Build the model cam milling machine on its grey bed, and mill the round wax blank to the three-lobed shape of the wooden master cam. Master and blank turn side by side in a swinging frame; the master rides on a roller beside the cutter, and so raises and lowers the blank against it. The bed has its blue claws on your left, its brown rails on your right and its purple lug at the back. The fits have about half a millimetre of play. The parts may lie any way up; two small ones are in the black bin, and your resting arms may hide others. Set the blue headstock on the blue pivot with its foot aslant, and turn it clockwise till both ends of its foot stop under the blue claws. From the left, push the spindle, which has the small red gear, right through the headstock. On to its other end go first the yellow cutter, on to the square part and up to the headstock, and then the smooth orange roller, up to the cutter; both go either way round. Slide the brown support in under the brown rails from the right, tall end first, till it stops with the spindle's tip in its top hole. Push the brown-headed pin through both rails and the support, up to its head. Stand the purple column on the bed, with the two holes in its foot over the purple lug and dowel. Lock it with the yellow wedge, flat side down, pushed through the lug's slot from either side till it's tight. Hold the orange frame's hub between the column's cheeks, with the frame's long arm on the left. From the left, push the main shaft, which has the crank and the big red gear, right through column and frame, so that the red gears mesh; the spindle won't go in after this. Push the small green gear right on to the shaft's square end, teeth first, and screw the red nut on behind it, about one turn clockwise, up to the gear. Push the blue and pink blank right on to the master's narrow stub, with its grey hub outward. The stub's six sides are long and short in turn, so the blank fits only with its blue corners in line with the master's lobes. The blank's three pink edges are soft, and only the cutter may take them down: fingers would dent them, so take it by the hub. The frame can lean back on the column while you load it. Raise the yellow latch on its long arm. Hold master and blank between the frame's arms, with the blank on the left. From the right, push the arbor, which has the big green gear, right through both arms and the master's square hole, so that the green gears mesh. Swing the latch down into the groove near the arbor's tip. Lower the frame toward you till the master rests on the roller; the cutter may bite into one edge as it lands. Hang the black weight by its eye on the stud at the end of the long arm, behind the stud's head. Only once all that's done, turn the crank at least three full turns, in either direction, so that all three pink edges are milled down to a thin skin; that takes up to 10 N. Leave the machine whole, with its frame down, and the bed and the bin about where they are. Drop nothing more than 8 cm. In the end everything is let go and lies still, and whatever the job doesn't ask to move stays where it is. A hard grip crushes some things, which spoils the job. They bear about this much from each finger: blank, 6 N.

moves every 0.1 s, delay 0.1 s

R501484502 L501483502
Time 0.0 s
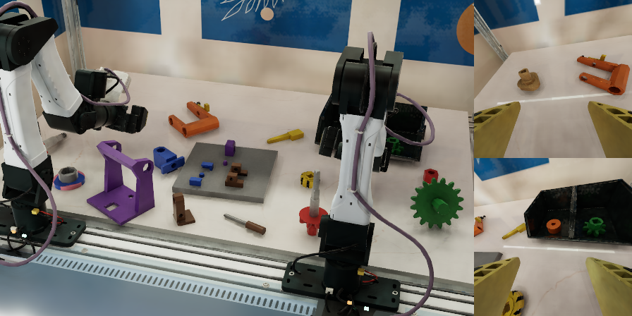C531 R561674548503544590598518488093 L430670585522537590595510472093

R501469504502500500500 L502466503502500499500
R501448504 L502444504
R501433505504500499500 L502428505504500499500
R500430501 L499427501
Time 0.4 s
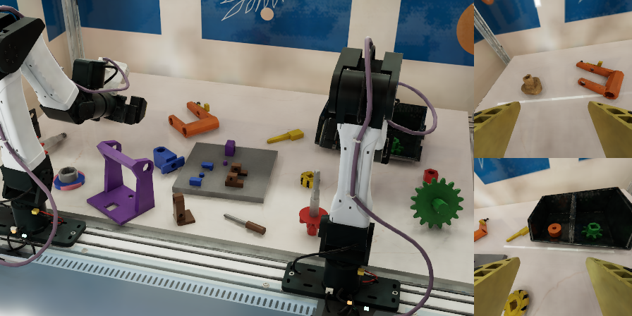C531 R561665548503543590598517488093 L430660585523535591596510472093

R499437496 L495435497496499502500
R501450491493501500500 L485458495488498505500
R504459488489502500500 L478476495483498508500
R506470487489503499500 L475493494482497508500
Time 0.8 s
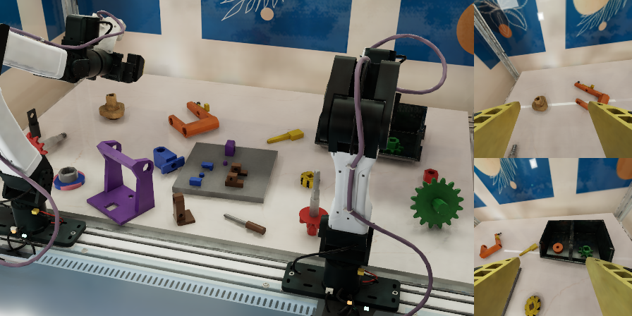C531 R562643549504540592598517489093 L429637587522533592596510474093

R508485484483503499500 L472506490478498508500
R511499480478504499500 L470512488475498508500
R513504475475505498500 L465510486473497507500
R514510473473505498500 L465512483472497506500
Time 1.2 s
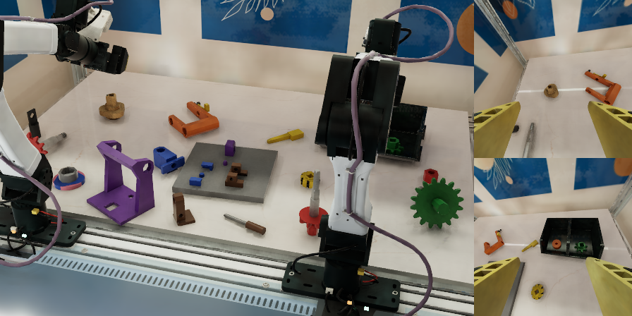C531 R564636546506554584598515484093 L417636587511554584597513479093

R513513467471504498500 L467512474471498504500
R512511463471504498500 L467510467471498502500
R509505458472503498500 L470504461471498500500
R507502457473502498500 L474501459473498498500
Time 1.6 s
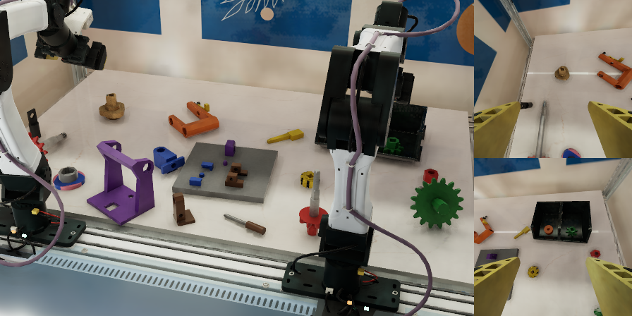C531 R567638539509571570597509478093 L406637583503571570598512483093

R505503465478501499500 L485502465478500498500
R503503467481501499500 L490503465480500497500
R501503469483500500500 L493501467482500497500
R502499472485500499500 L492497470485499496500
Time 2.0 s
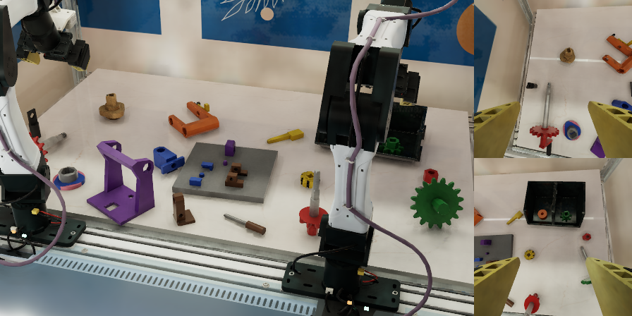C531 R567637530510583554597504476093 L398637573501584554599508486093

R502497476488500499500 L494495474487500496500
R502498481490500499500 L498497479490501497500
R502499483492501500500 L500497482491501497500
R502497486493501500500 L500497484492501497500
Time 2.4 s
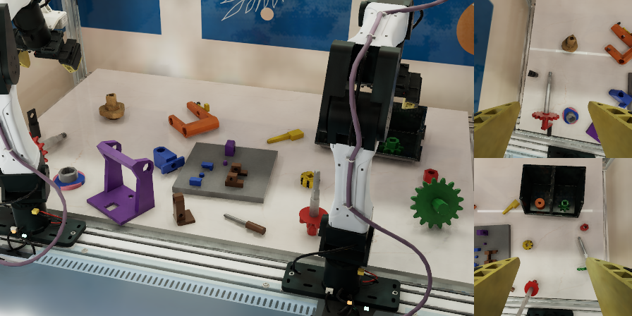C531 R567637525510588547597502476093 L395636568501589546599505487093

R502496487494500499500 L499495485493500497500
R502495488494500499500 L499495486494500497500
R502496487494500499500 L500495485494500497500
R501496487494500499500 L500495486494500497500
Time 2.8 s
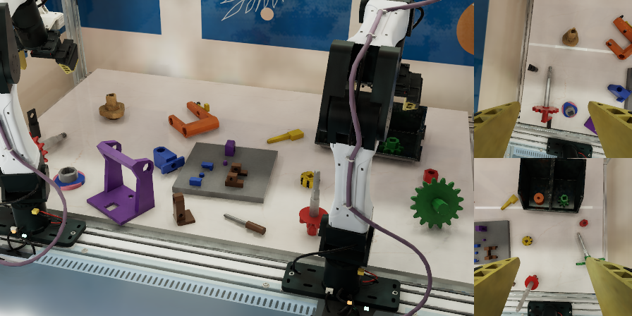C531 R567636523510589544597502476093 L394635566501590543599504489093

R502497489495500499500 L501495488495500497500
R502497491496500499500 L502496491497501497500
R502497494497500499500 L503497493497501497500
R503497495 L503497494498501497500
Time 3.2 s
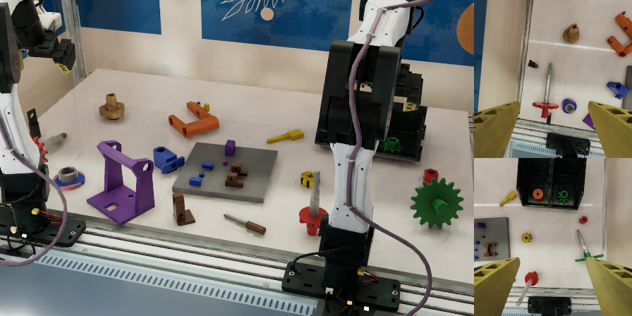C531 R566636521509590542597501476093 L394635564501591540599503490093

R503496495 L503497494498501498500
R503496495 L503497495498501498500
R503497496 L502496496
R502500497 L502497498
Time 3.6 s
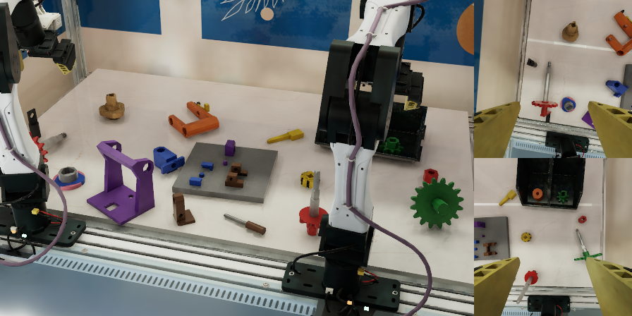C531 R567635520510591541597500476093 L394634563502592539599502489093

R501501498
hold
hold
hold
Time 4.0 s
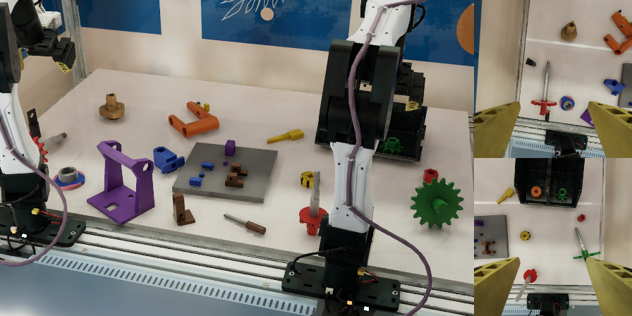C531 R567635520510591540597500476093 L394634562503592539599501489093

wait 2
R496498509501499501500 L511501499500505500500
R492498517 L522502497499510501500
R488496529501497501500 L535504494498515501500
R486496535501496501500 L542505491498519501500
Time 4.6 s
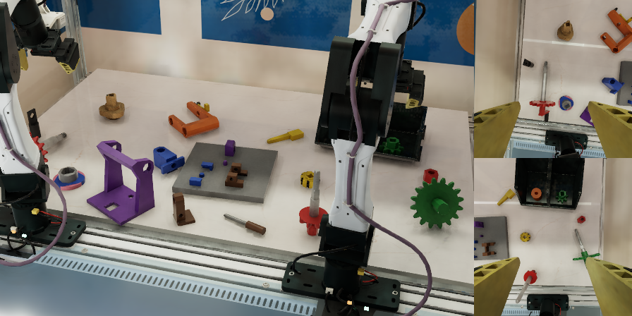C531 R567635523510591540597500477093 L400634562506592538598501481093

R489497528502497501500 L529505492498513501500
R488498529503498501500 L528507489497513501500
R486497534503497500500 L532508486497515501500
R487495534504497500500 L529509486497514501500
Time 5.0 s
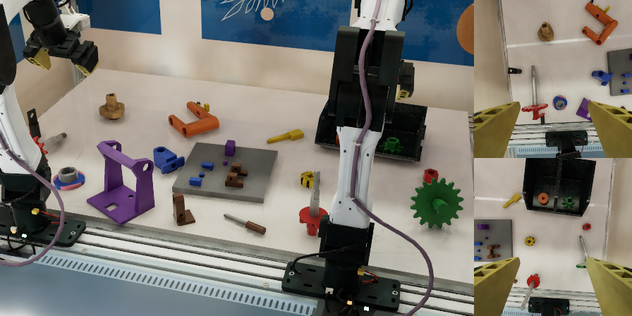C531 R564635531507592539598500481093 L409634561511593536594501467093

R485498537504497500500 L530510482496516501500
R483499537504497500500 L531512479495516501500
R484498533504498500500 L525512481495514501500
R481501535504498501500 L528511478496516502500
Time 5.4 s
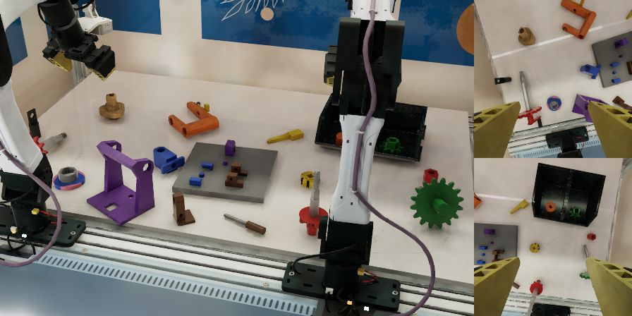C531 R560635541506592540599500487093 L421635557517593532587501450093

R479502535503498501500 L530511476496517502500
R481501530503498501500 L524510478496514502500
R478503532503497501500 L523510476496515502500
R476505532503497501500 L524510473497516503500
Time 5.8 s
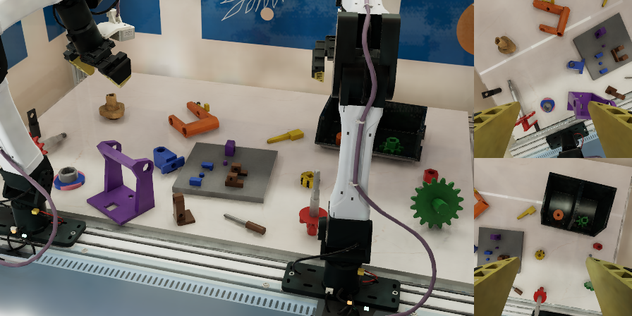C531 R554636550503592540600500491093 L431636551522594527576501435093

R479503528503498501500 L520510476497513503500
R476506529502498501500 L520510473497515503500
R476506528502498501500 L517509474497514503500
R477505526502498501500 L515509475497513503500
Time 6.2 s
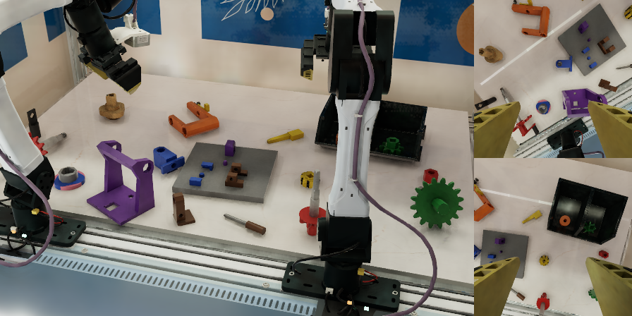C531 R548638558502591540600500495093 L440636544526594522564501423093

R478507521 L514508476498513503500
R482507517501499501500 L510507479498510502500
R484506515 L509507480498510502500
R485506514501499500500 L507506482498508502500
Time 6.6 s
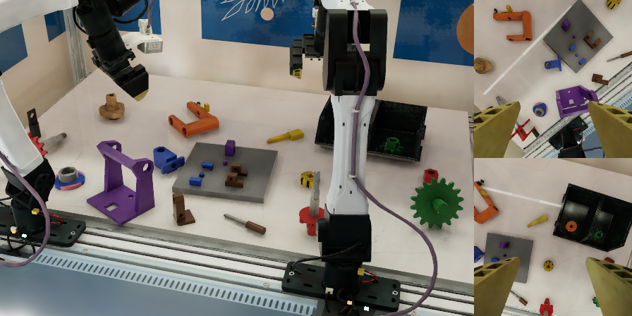C531 R543640562500592540600500498093 L445636539528594519554501416093

R487505512 L504506485498507502500
R488504511 L503505487499505502500
R489505508500499500500 L503504488499505501500
R489505508 L504503489499505501500
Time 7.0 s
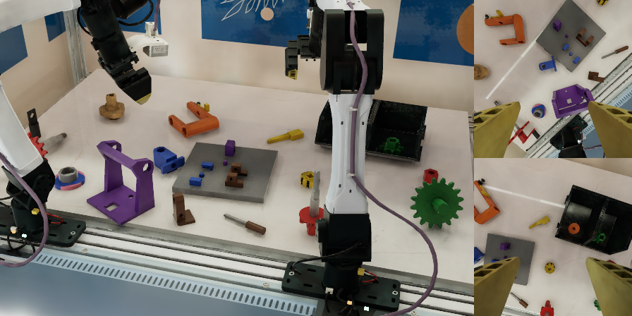C531 R542641564500592539600500499093 L448636536528594517548501412093

R489507508499499500500 L504502489499505501500
R489508506 L504501490500505501500
R490507504 L503501492500504501500
R491506502 L501501494
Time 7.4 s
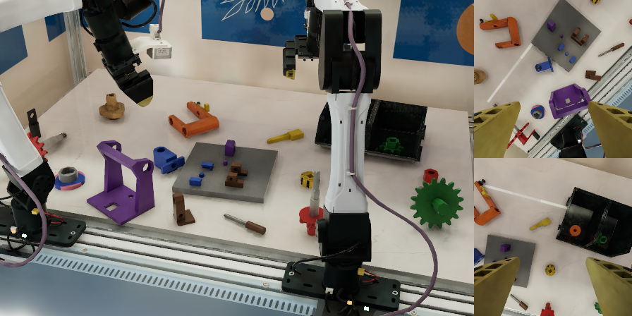C531 R541642566500592539600499500093 L449636534529594516544501410093

R492505502 L499501496
R492504502 L499501497
R492504502 L499501497
R492504502 L499501497
R493504502 L499501497
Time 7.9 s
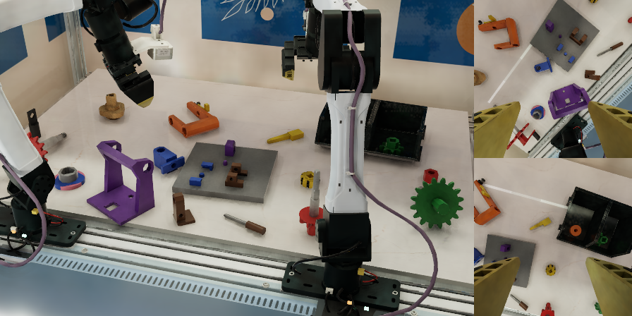C531 R540642566500592539600499501093 L449636534529594515544501410093

R496502501 L499501498
L498501498
L498500499
hold
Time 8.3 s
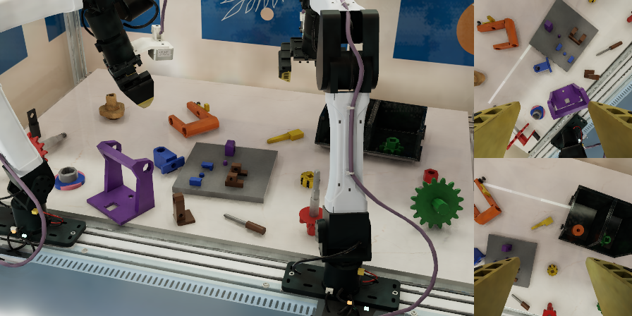C531 R539643566500592538600500500093 L450636533529595515543501410093

hold
L501501503499495499460
L504502507499490498460
L506504510498485498477
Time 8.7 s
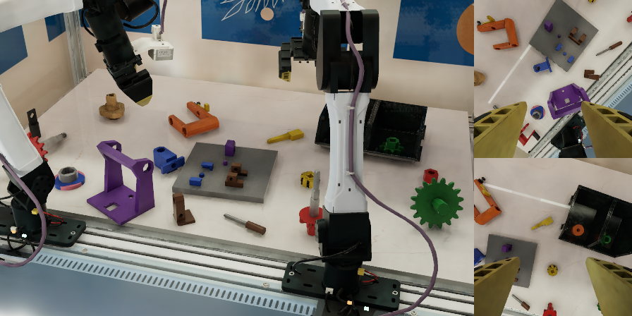C531 R539643566500592538600500500093 L450636533529595515544501410064

L507506513498482498500
L508510516497479499500
L510512519496477500500
L511515520495474500500
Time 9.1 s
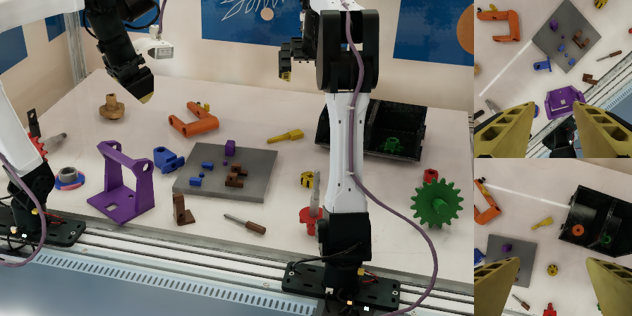C531 R539643566500592538600500500093 L450638534527595515556497417051

L511515520495473499500
L512513520495471498500
L512513520495470498500
L511515520495470499500
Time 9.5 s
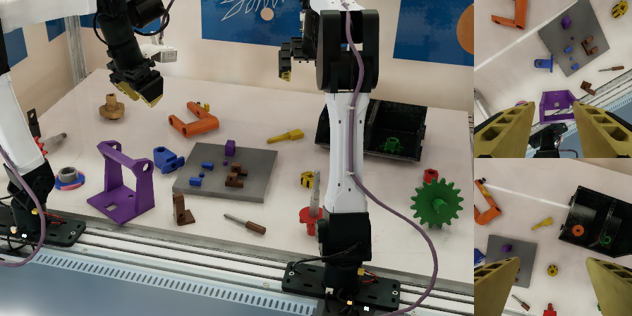C531 R539643566500592538600500500093 L452642537523597513573492432051

L511515520496470499500
L511514520496469499500
L511514520496469499500
L510515520497469500500
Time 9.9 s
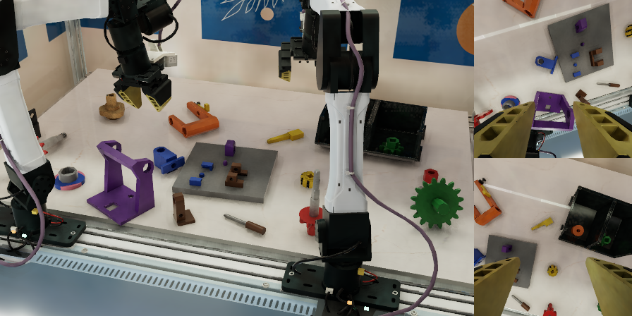C531 R539643566500592539600500500093 L454647539518598510588489453051

L510514521497469500500
L510514521498469500500
L510514521498469500500
L510514521499469500500
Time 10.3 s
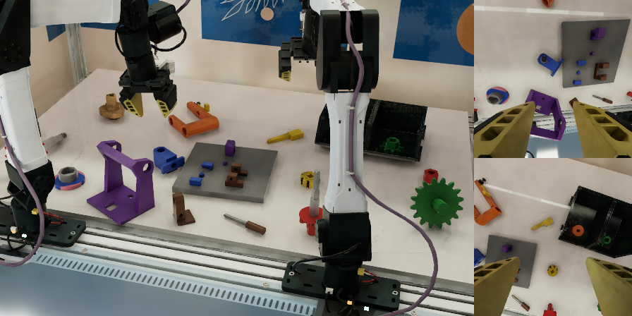C531 R539643566500592539600500500093 L455653542512599507598489482051

L510514521499469500500
L510514521499469500500
L509515521500469500500
L509515520500469501500
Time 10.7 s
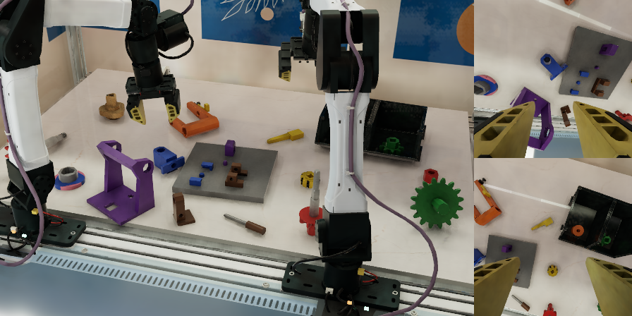C531 R539643566500592539600500500093 L457658545509599505599491508051

L508516520500469501500
L507518520500468502500
L507519520500468502500
L505521518500469503500
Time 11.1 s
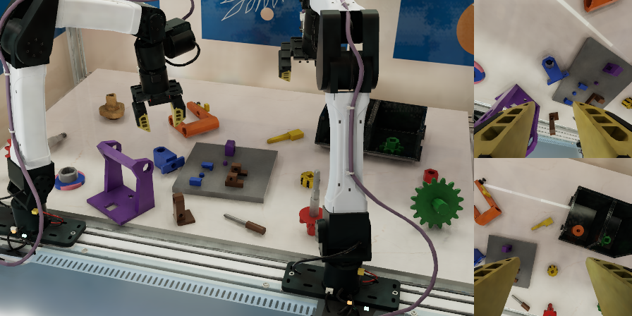C531 R539643566500592539600500500093 L458663547505600504594494534051

L503522516500471503500
L502518515501476503500
L502515513501478503500
L502514512500478503500
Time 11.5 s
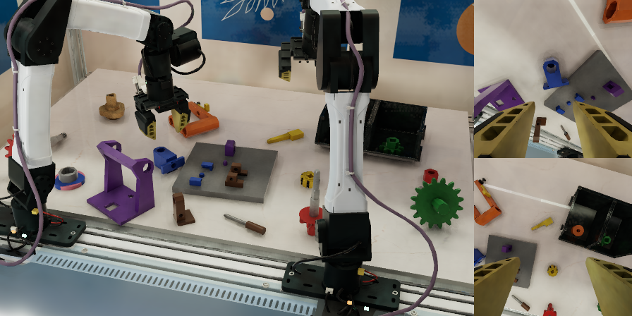C531 R539643566500592539600500500093 L459667549503600502586496551051

L502515510500482503500
L501514509500487503500
L501513507500491502500
L500513506500493502500
